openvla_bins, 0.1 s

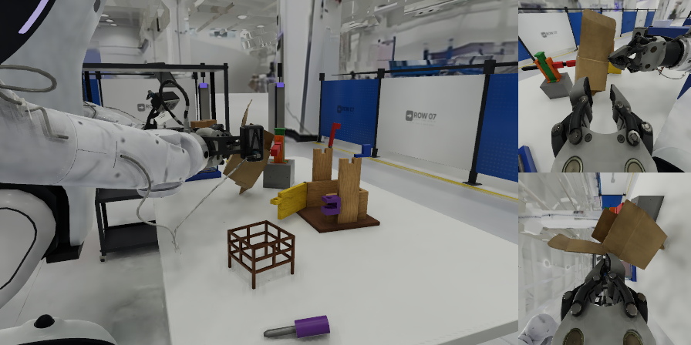R -64 -69 759, 41 -22 89, 1 97 24, 0. L -149 -75 825, 90 8 -43, -43 25 -87, 30. Camera 267, 0 -97 -24

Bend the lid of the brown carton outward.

128 128 128 128 128 128 0 132 110 121 132 125 130 141
